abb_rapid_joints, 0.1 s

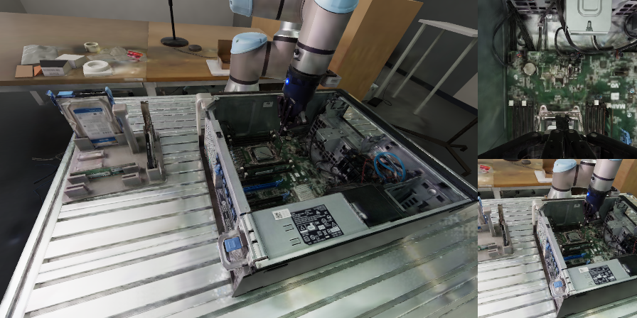R joints 68 -105 139 -124 -91 70, 335 7 104, -1 1 -100, 100 0 -1, 0. Camera 685 -269 415, -63 28 -72, 29 95 12
MoveAbsJ [68.2,-105.3,139.3,-123.9,-90.5,69.6], vmax, fine, tool0;
g_MoveTo 0.2;

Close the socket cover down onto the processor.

MoveAbsJ [63.6,-104.0,140.2,-126.3,-90.6,65.0], vmax, fine, tool0;
g_MoveTo 0.4;
